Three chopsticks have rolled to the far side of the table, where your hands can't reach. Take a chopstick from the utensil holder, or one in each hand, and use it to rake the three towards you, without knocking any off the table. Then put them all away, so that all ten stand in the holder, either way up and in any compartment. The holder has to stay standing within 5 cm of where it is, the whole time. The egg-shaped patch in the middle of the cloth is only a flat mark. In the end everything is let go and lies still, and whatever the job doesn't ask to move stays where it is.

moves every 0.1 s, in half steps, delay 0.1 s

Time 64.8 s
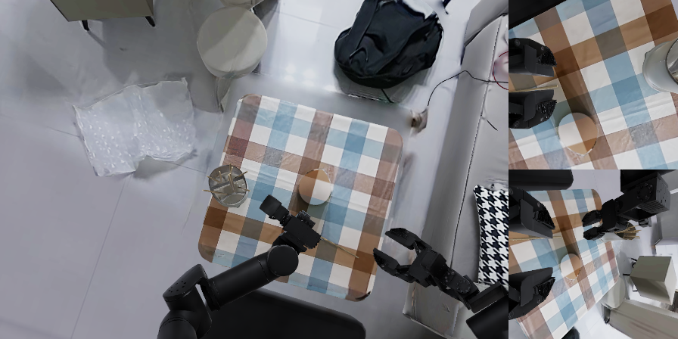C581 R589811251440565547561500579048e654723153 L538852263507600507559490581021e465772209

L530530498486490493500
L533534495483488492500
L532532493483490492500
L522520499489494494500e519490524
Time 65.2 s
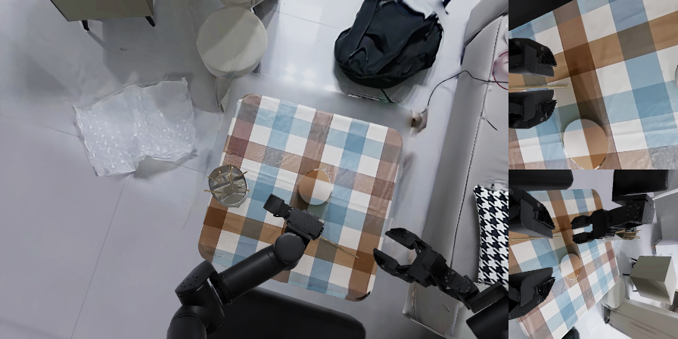C581 R589811251440565547561500579048e654723153 L544859261513599495551497586021e472771213

L515518500494496496500e511488526
L509520505
L504520500
L508514499
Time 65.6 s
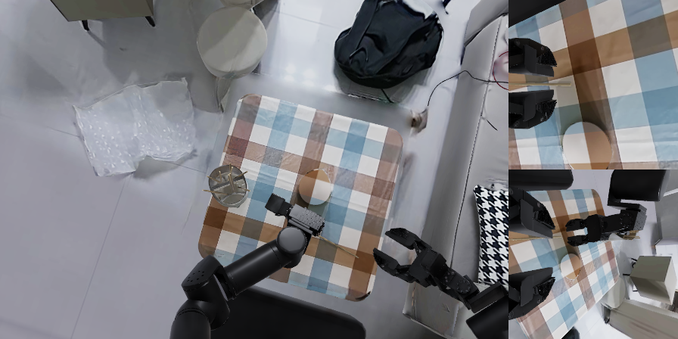C581 R589811251440565547561500579048e654723153 L547864261516598492549499587021e476770216

L506512499497500499500
L506510499e505492517
L505510502e504492518
L502510504
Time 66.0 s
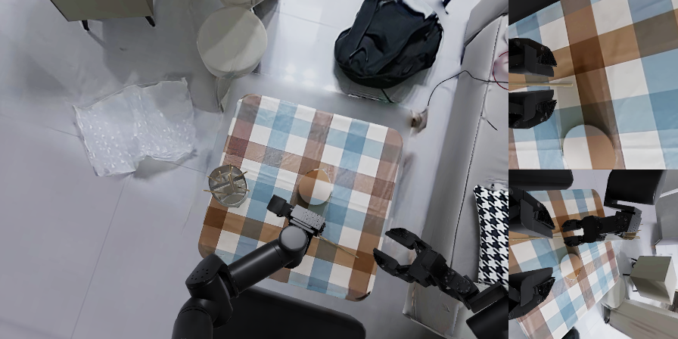C581 R589811251440565547561500579048e654723153 L549867260517598491548500587021e478769217

L499508503
hold
hold
hold
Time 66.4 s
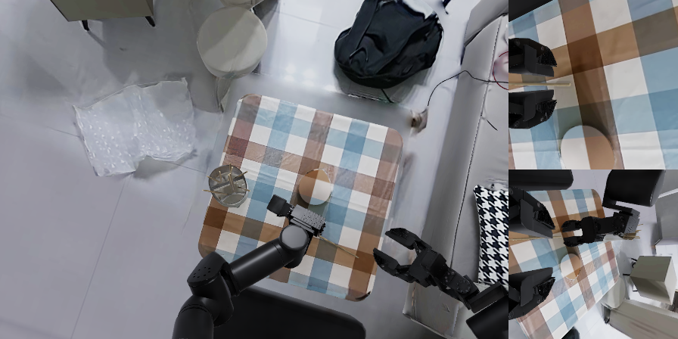C581 R589811251440565547561500579048e654723153 L549868260516598491548500587021e479769217

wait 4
L504518500
L506532499500498500500
L503530497
L499524498
L500520500
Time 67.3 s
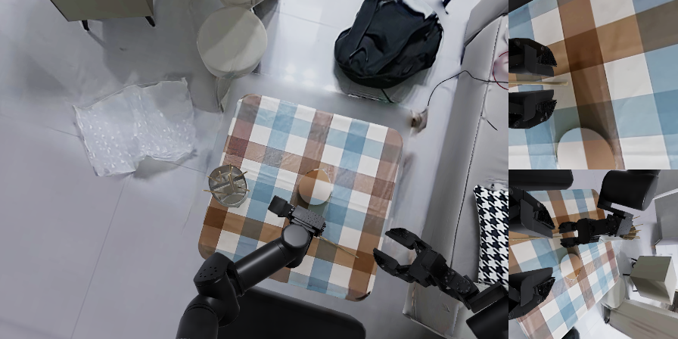C581 R589811251440565547561500579048e654723153 L550873260516598491548500588021e482768218

L500516500498498501500
L501514502e511490515
L501510502e505490517
L495510504
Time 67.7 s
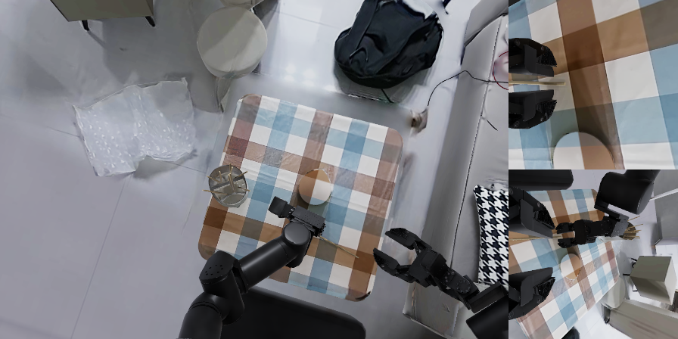C581 R589811251440565547561500579048e654723153 L551876259517598490547501588021e485767219

L493514503
L498514501
L500506500500500500479
L500500500500500500479
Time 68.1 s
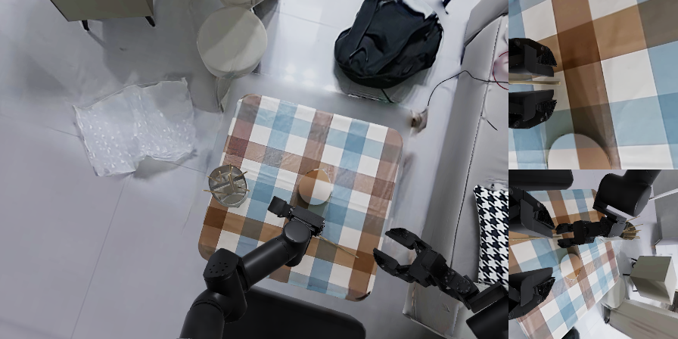C581 R589811251440565547561500579048e654723153 L550879260516598490547501588018e487766220

L500500500500500500486
hold
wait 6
L493468499503500501496
L489436496503502503496
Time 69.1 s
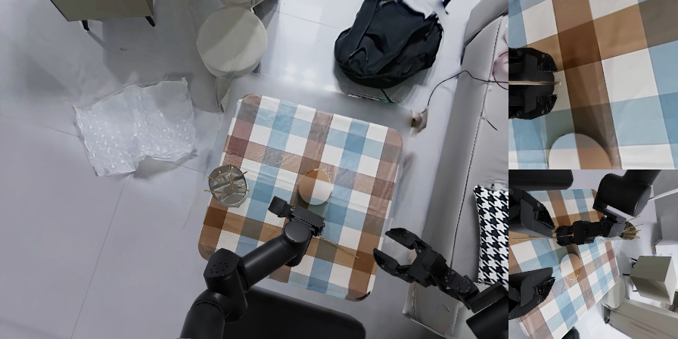C581 R589811251440565547561500579048e654723153 L550877260516598491547501588004e485766220

L472424506516510506496
L457422517527516512496
L444426518529518516496
L449426518528520514496
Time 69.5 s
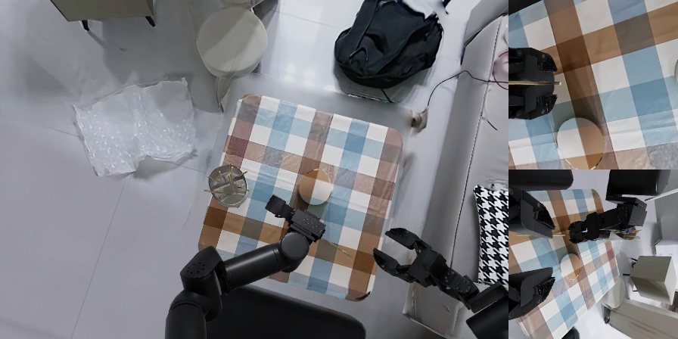C581 R589811251440565547561500579048e654723153 L541860264507600506555491583004e469767221

L446426521528518514496
L448424525530518513496
L448424525530518513496
L448422525529518516496
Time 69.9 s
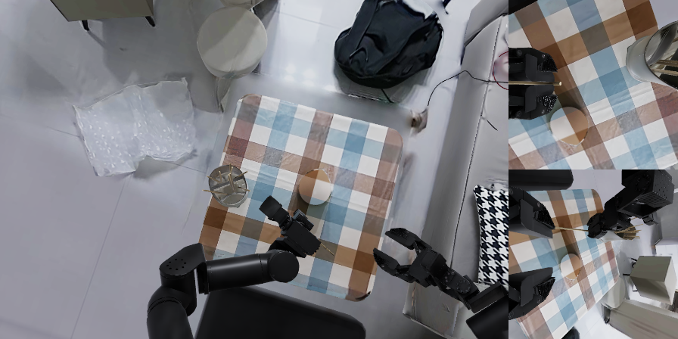C581 R589811251440565547561500579048e654723153 L531846268499597524566482574004e457764223

L448422527531518515496
L448422527530520513496
L445424524528518514496
L447422528529518516496
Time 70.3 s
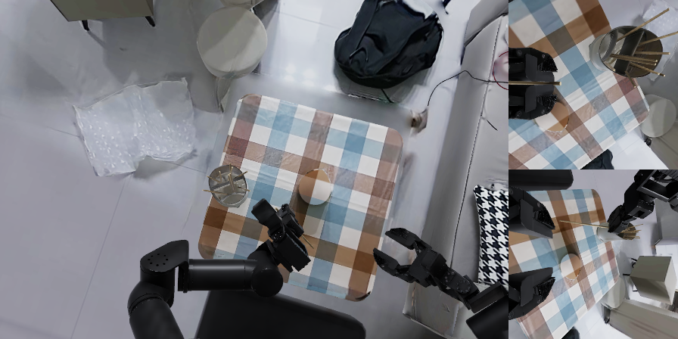C581 R589811251440565547561500579048e654723153 L520830273494589544577476560004e446758226

L448422525529518516496
L448422525531518515496
L448422525531518515496
L445422524529518516496
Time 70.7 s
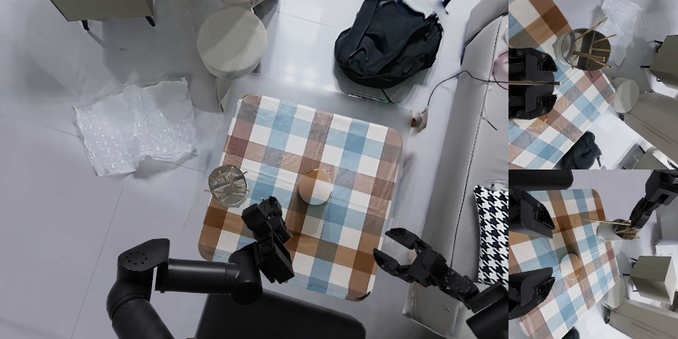C581 R589811251440565547561500579048e654723153 L508812280491575566587474541004e433749227

L446422526529518516496
L446422526528518514496e434454474
L448432525528518514496e437456466
L442442523529516516496
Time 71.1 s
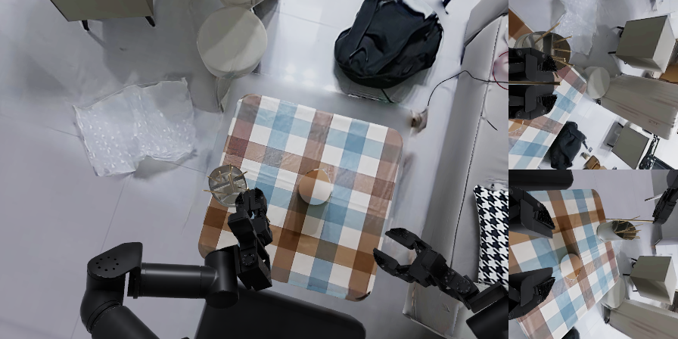C581 R589811251440565547561500579048e654723153 L498798285494560580594476525004e422740224

L443460520529516516496
L449474518526516515496
L463492510515510509496
L469498509512508508496
